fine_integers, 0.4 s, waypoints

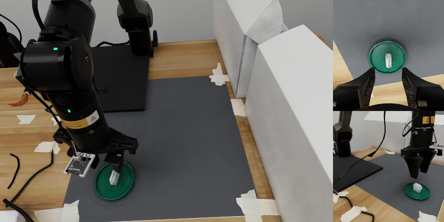R 460 -23 76, 10 -1 -99, 20 98 1, 44. Camera 640 124 446, -63 -7 -77, -1 100 -8
46033,-2340,7631,2991,30237,-45,4420

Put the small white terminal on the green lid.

45546,-2297,8025,3004,30344,-81,4391
